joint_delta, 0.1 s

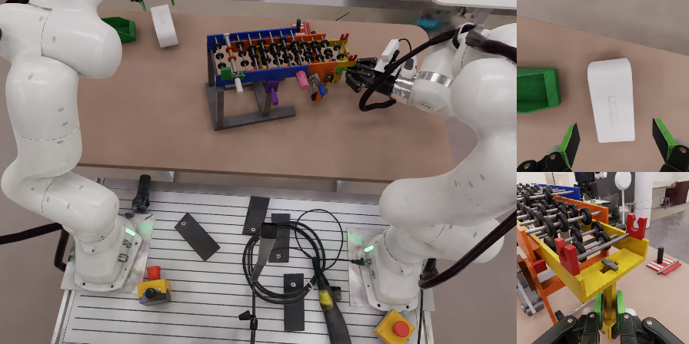R joints -23 2 18 -149 105 111 -148, 501 -241 94, 46 87 -19, 88 -48 -7, 14. L joints -18 26 16 -88 -8 115 -21, 684 337 115, 0 0 -100, 34 -94 0, 84. Camera -258 -27 1010, 40 1 -92, 6 -100 1

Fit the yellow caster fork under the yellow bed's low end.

R500501500502499499502489 L500500500500500500500499
